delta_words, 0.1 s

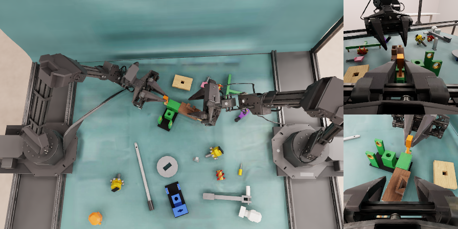R 58 970 317, -85 52 8, 11 2 99, 54. L -42 969 352, 89 -3 -46, -46 1 -89, 11. Camera 1039, -1 96 28, 100 1 0

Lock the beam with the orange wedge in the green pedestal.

R right 0 tipaway 0 open 1 L right 1 down 9 near 1 tipaway 0 close 11
